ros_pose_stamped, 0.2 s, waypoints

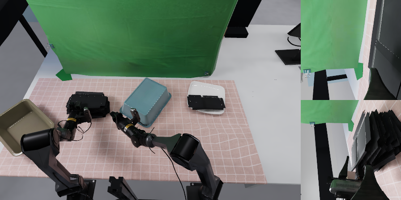R 337 161 133, 67 68 -30, -20 -22 -95, 40. L 419 374 109, 96 6 -28, -28 -5 -96, 27. Camera -101 -39 941, 56 1 -83, 2 -100 0
right_pose: {position: {x: 0.3372, y: 0.1610, z: 0.1329}, orientation: {x: -0.749, y: 0.301, z: -0.226, w: 0.546}}
right_gripper: {position: 0.0396}
left_pose: {position: {x: 0.4189, y: 0.3738, z: 0.1090}, orientation: {x: -0.592, y: 0.539, z: -0.419, w: 0.428}}
left_gripper: {position: 0.0275}

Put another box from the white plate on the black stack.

right_pose: {position: {x: 0.3375, y: 0.1610, z: 0.1334}, orientation: {x: -0.748, y: 0.300, z: -0.228, w: 0.547}}
right_gripper: {position: 0.0400}
left_pose: {position: {x: 0.4023, y: 0.3725, z: 0.1232}, orientation: {x: -0.642, y: 0.583, z: -0.355, w: 0.350}}
left_gripper: {position: 0.0300}
